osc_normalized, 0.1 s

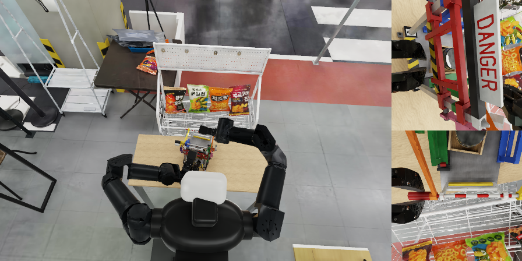R 592 -125 158, 44 -3 -90, 87 -21 44, 18. L 428 14 128, 66 -25 -71, -34 -94 2, 17. Camera -125 42 1408, 52 -1 -85, 2 -100 3

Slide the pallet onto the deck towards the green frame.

[0.009, -0.002, 0.024, -0.007, -0.025, 0.000, 1.00, -0.048, 0.033, 0.048, 0.000, 0.000, 0.000, 0.65]
